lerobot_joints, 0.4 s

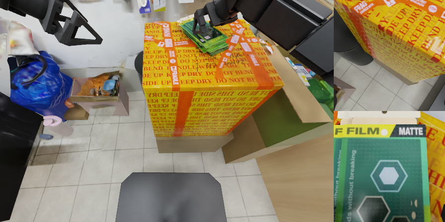R joints -69 27 64 -74 -66 -10 64, 740 -115 48, 50 30 -81, 52 -86 0, 99. L joints 49 -51 -29 104 79 -18 -79, 569 227 131, 40 -53 -74, -80 -59 -1, 99. Torso joints 120. Base. Camera 219 26 327, 50 0 -87, 1 -100 0
{"right_j1.pos": -69.0, "right_j2.pos": 27.0, "right_j3.pos": 64.3, "right_j4.pos": -74.2, "right_j5.pos": -65.9, "right_j6.pos": -9.9, "right_j7.pos": 63.9, "right_grip.pos": 99, "left_j1.pos": 48.8, "left_j2.pos": -51.2, "left_j3.pos": -29.3, "left_j4.pos": 103.7, "left_j5.pos": 79.1, "left_j6.pos": -17.5, "left_j7.pos": -78.8, "left_grip.pos": 99, "t1.pos": 120.0, "forward.pos": 0.0, "left.pos": 0.0, "turn_left.pos": 0.0}

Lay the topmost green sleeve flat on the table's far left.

{"right_j1.pos": -69.0, "right_j2.pos": 27.0, "right_j3.pos": 64.3, "right_j4.pos": -74.6, "right_j5.pos": -66.0, "right_j6.pos": -9.8, "right_j7.pos": 64.0, "right_grip.pos": 77, "left_j1.pos": 48.8, "left_j2.pos": -51.2, "left_j3.pos": -29.3, "left_j4.pos": 103.7, "left_j5.pos": 79.1, "left_j6.pos": -17.5, "left_j7.pos": -78.8, "left_grip.pos": 99, "t1.pos": 120.0, "forward.pos": 0.0, "left.pos": 0.0, "turn_left.pos": 0.0}
